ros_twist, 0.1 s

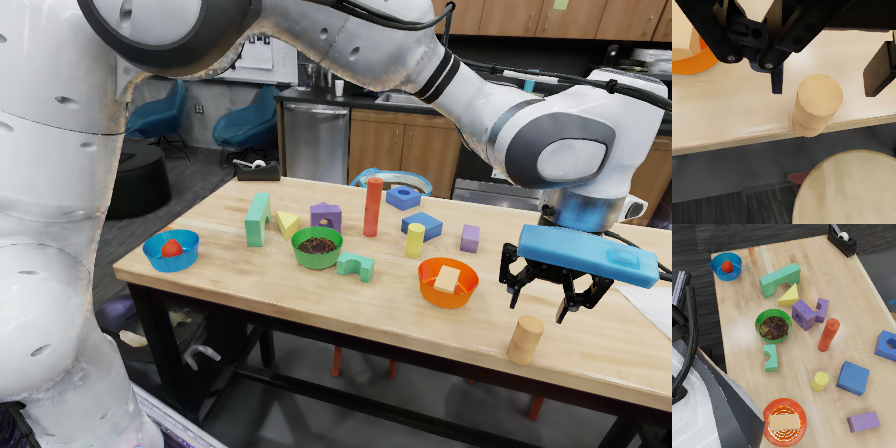R 400 -517 108, 0 1 -100, 0 -100 -1, 62. Camera -124 -427 505, 77 39 -50, 45 -89 2

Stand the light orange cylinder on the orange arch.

twist: {linear: {x: 0.000, y: 0.000, z: 0.000}, angular: {x: 0.00, y: 0.00, z: 0.00}}
gripper: {position: 0.062}
